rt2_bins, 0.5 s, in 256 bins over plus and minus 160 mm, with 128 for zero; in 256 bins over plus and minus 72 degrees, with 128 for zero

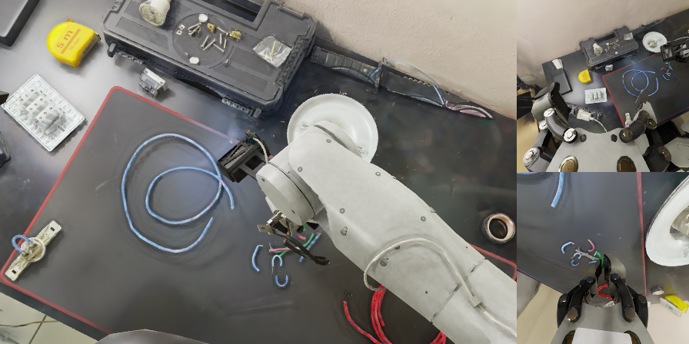R 395 35 52, 0 0 -100, 93 -36 0, 4. L 355 449 288, 76 -31 -57, -38 -92 -1, 121. Camera 197 6 955, 25 12 -96, 43 -90 0

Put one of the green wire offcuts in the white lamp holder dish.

0 194 137 136 132 120 138 255 128 128 128 128 128 128 0
